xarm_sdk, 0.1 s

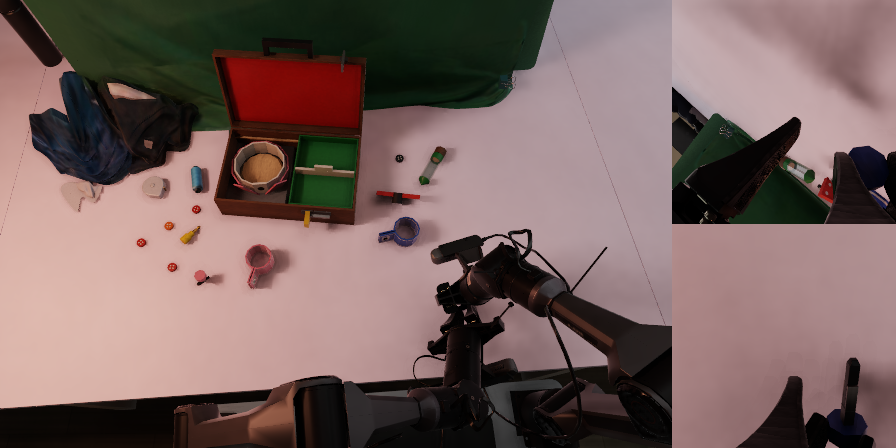R 220 -196 50, 11 -4 -99, 21 -98 7, 73. L 187 -190 49, 77 -32 -55, -14 76 -64, 22. Camera -2 56 903, 42 -1 -91, -7 -100 -2
right.set_servo_cartesian([220.0, -196.5, 50.3, 176.2, -5.5, 12.5])
right.set_gripper_position(620)
left.set_servo_cartesian([187.0, -190.3, 49.5, -131.0, 32.8, -137.5])
left.set_gripper_position(187)

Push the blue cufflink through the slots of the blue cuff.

right.set_servo_cartesian([227.6, -191.4, 59.7, 176.8, -5.2, 12.8])
right.set_gripper_position(627)
left.set_servo_cartesian([186.1, -193.4, 49.5, -130.9, 32.6, -138.1])
left.set_gripper_position(128)
